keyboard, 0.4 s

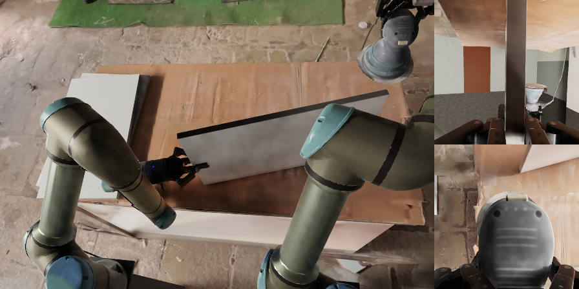R 387 704 688, 0 100 0, -99 0 13, 75. L -191 899 405, 99 0 15, -15 0 99, 20. Camera 1073, -14 88 45, 99 16 0

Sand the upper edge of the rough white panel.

R> d19 f111 w33 e6 x40 L> x20
